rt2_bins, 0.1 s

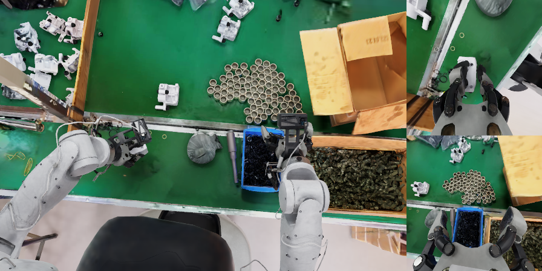R 452 -241 223, 81 13 -58, 16 -99 0, 120. L 331 179 97, 20 -42 -88, -83 -55 7, 16. Camera 216 -45 1173, 18 3 -98, 15 -99 0

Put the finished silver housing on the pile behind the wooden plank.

0 128 128 128 128 128 128 0 130 129 130 128 128 128 255
